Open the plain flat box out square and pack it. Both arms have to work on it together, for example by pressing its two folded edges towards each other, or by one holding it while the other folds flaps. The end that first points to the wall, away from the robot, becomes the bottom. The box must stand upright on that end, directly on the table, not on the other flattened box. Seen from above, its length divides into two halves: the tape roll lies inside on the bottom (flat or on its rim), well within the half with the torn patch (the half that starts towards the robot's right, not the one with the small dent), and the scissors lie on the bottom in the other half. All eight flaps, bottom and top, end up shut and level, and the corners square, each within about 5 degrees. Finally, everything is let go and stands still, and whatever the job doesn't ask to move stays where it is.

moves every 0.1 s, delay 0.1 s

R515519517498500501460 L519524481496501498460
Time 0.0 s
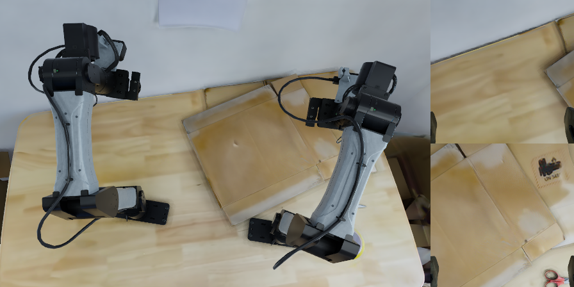C569 R572670332505590543598503482098 L433665354506588547598502483098

R530538533496501502460 L537547461492502496460
R539553544495500505460 L549559448490499491460
R538557543495498507460 L548555448492494486460
R534550540498495511460 L544554453492488483460
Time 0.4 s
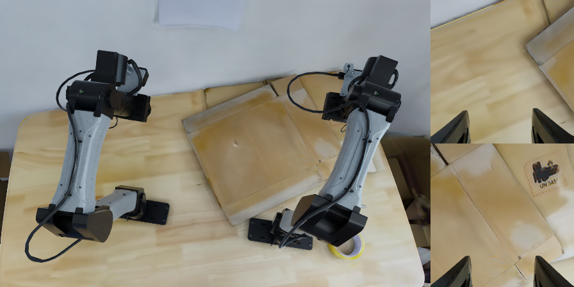C569 R583686345503592538598505479028 L448684339515592536597493477029

R532547538499494516472 L543554455491485482471
R529543537500493518488 L541551459492484485487
R528535541503493518500 L539549462493484488500
R524528540505493513500 L533546468495485493500
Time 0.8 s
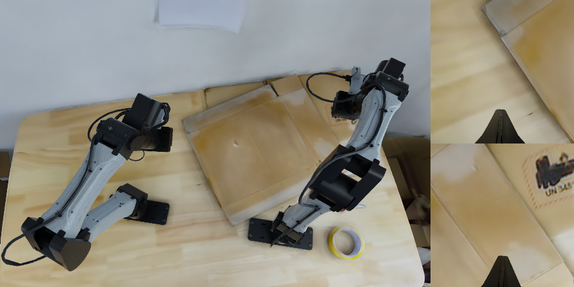C569 R594706355484594530595522480000 L464704324527591530596477482000

R521527536506494509500 L527545473497486496500
R516527529505492505500 L522541481499487498500
R516527526506490502500 L518538485501488499500
R514527521507484500500 L514535492501486500500
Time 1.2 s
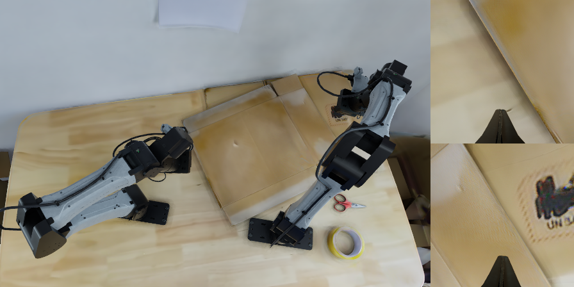C569 R599719363474592528594531485000 L474719315529591529595473487000

R512527516506480500500 L511533495501485500500
R509526512507477501500 L508531500502481499500
R507525510507477503500 L506529501503478498500
R504524508507477506500 L505525504505474494500
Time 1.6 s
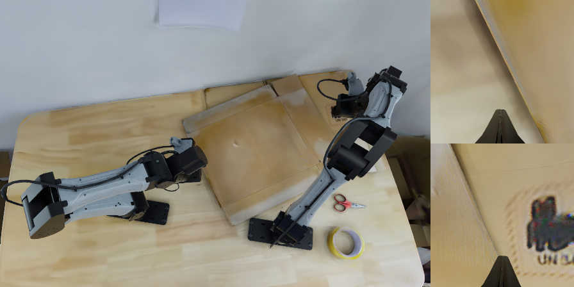C569 R601731365466591523594534503000 L479730313526591532596473500000

R503523507507477509500 L504523506506471492500
R502522508508477512500 L501520510507467489500
R502521508509478513500 L500517513508465488500
R503512510510484509500 L497509512507473491500
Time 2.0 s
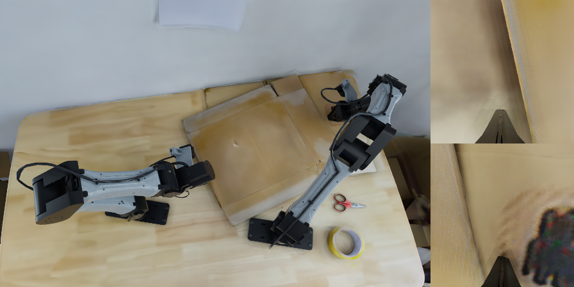C569 R600739365449585514585548521000 L483739313525587544590463523000

R503509509509490504500 L495502509505482495500
R502509508506494501500 L497497507504490497500
R502509505503496500500 L499497505504495498500
R503509504502498500500 L500498503503497499500
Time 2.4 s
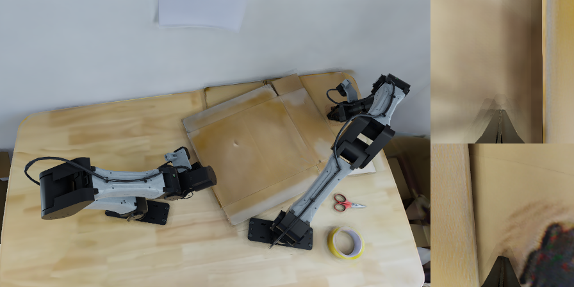C569 R601739366445582515582549530000 L482740315521585549584459535000

R503510503 L500498502503499499500
R502509503 L500499502
R502509502
R502509502
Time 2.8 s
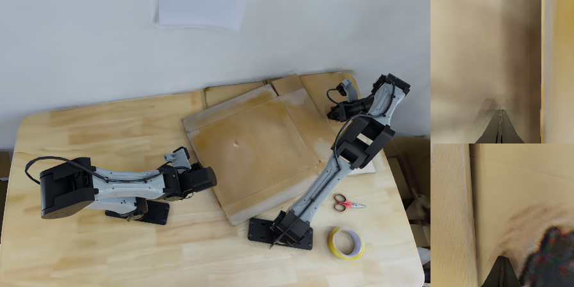C569 R601739367445582516582549531000 L482739315521583551584458535000

R502509502
R502509501
R502509501
R497509499502499499500 L506499502499500499500
R493508497503499499500 L512498505499500497500
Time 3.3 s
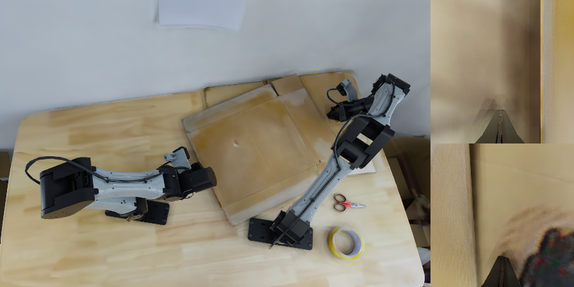C569 R600739368444581517581549532000 L482739315521583552583457535000

R489508493503498498500 L517496507499501497500
R487508490502498498500 L520493507499501496500
R485508488498498500500 L523489509499502497500
R483508487493498502500 L526485510500502497500
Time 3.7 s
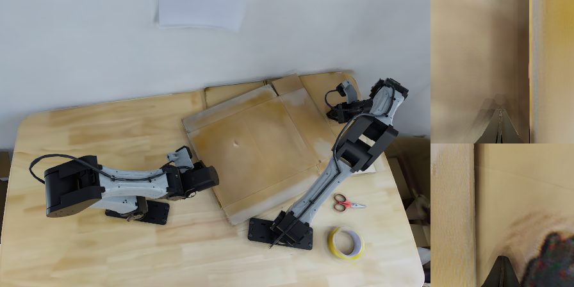C569 R599739367446581524582545535000 L485740317522583552583456535000

R486507490492499502500 L529482510501503497500
R488507491491499501500 L529481510501503497500
R488507491489500502500 L533475512509506489500
R488506491488502503500 L539469514516508480500
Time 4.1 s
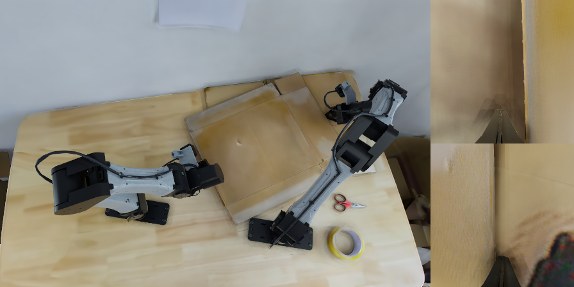C569 R600739367448582524583543535000 L488739318522583552585458531000

R486507491488501506500 L539462515515507481500
R478507491489500510500 L535455514510504487500
R476506492491497511500 L537449515501500493500
R476505492493494511500 L542443516493497497500
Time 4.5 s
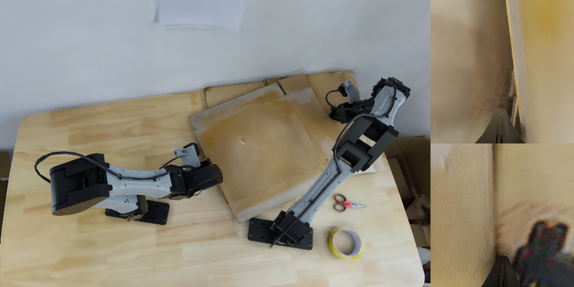C569 R603739367450584521584543532000 L490737319527579556586454523000

R475499491494495511500 L547437519496500490500
R473494489494496511500 L551437521500504480500
R466493485493499513500 L545443517500507480500
R464493486494500512500 L534452513498508485500
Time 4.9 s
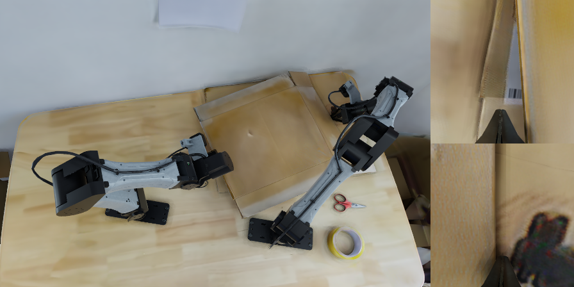C569 R602739364446583517582547532000 L498724324529580553584453525000

R464492486495503510500 L518468507492509495500
R467491485496504506500 L506478504488510501500
R468491483497506505500 L501480503489511500500
R467490480496506505500 L499481503491512498500
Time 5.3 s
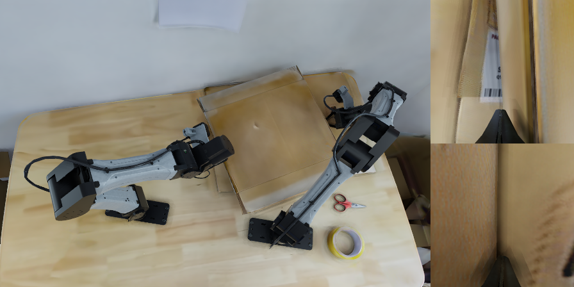C569 R594739359441579516580553529000 L497719326529585544587457525000

R464490477496505508500 L491482502499514491500
R463490476498504509500 L487480503507515483500
R460490474500504509500 L476486500512516481500
R459489472501503510500 L468494496512518483500
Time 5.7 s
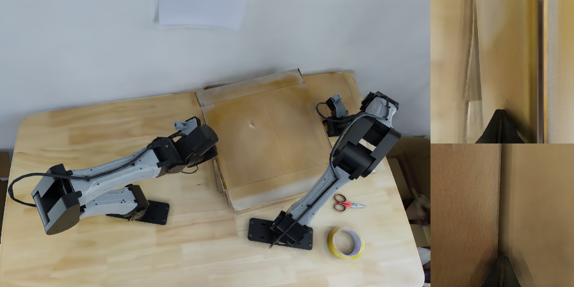C569 R584740351436575517577559524000 L489716328543578546582446516000

R470489481501502507500 L481496494508516490500
R482488493501502504500 L498495493504514494500
R491488500502501502500 L509494494501511497500
R492488501 L508497495499508497500
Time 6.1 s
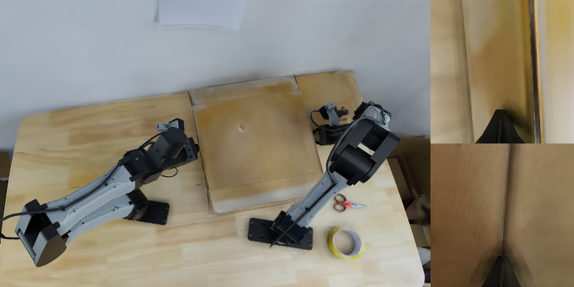C569 R579740345433572516574563522000 L482716328551571548580440505000

R492488501 L508497496499507497500
R492488501 L508496496499506497500
R493488501 L507496496499505497500
R494489502 L505497497499504497500
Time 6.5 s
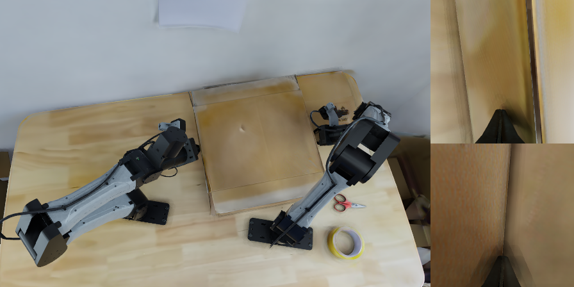C569 R578739345433572517574563522000 L483716327553571545579439502000

R495492502 L504497499499502498500
R496495502 L502497499
R497497501 L501498500
R498498500 L501497501
